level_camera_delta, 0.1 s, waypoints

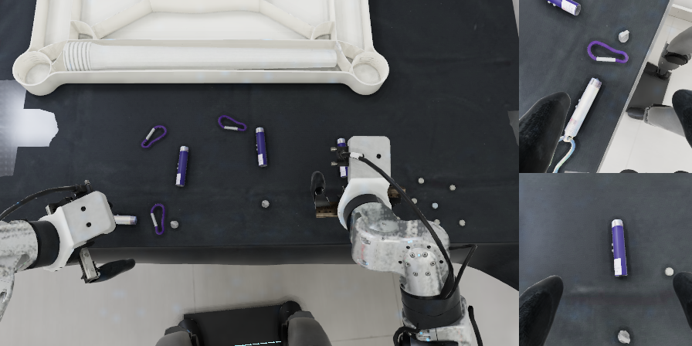R 145 659 175, -1 77 64, 100 -1 2, 78. L -179 657 91, 55 81 21, 41 -4 -91, 78. Camera 719, 3 96 26, 100 -3 0

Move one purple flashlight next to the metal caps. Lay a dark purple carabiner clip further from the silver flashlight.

R500500500500500500500 L505498509501509503500
